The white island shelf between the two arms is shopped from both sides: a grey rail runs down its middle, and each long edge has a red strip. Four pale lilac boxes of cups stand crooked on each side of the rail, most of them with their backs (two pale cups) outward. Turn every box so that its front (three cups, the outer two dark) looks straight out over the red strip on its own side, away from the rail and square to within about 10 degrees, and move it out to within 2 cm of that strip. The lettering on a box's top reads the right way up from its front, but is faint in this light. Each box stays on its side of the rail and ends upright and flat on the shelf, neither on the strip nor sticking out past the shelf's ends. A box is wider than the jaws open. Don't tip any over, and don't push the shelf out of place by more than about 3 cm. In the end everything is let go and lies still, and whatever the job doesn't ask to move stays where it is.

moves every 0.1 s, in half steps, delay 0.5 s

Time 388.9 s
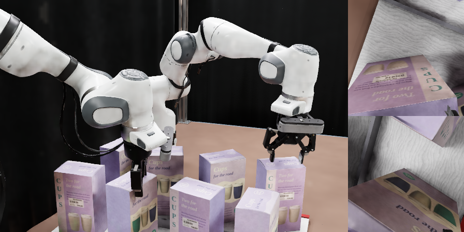C517 R475644527502598521491521403082e376530466 L583634552494600505400494494081e520559648

R483512482498530502500 L500506500501468486500
R483512484500530502500 L500506502501468486500
R483512482500530502500 L498506502499468487500
R481512482498532502500 L500506502499468487500
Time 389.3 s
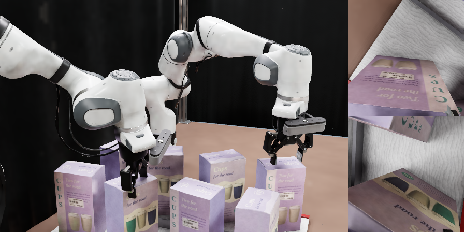C517 R474644525506598520471521407082e371531467 L583635551500600507404501473081e518558648

R481512482498532502500 L501520506500488492500
R479512483498530502500 L497536504500508498500
R479512483498530502500 L497540504498512502500
R479512483498530502500 L499532506498510500500
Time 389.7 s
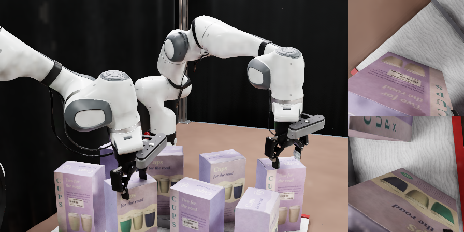C517 R471644523510598519451522415082e365533468 L584635551508599509414511451081e515557647

R477512485498530502500 L492514509498520500500
R477512485498530502500 L492512511500530500500
R475512485498530502500 L488510516500532502500
R475512485498532502500 L488510518500532502500
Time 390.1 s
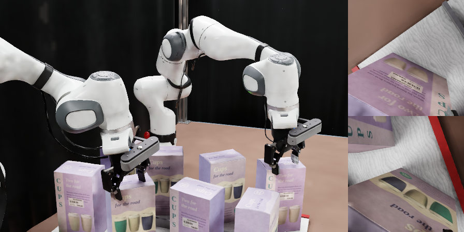C517 R469644520515598516431522431082e357536469 L583641551513599509419516444081e512556647

R474514486497532504500 L487510522500532502500
R476514489497530504500 L489510524500532502500
R476514489499528504500 L491510523500530502500
R478514489500526502500e466530517 L494510521500526500500
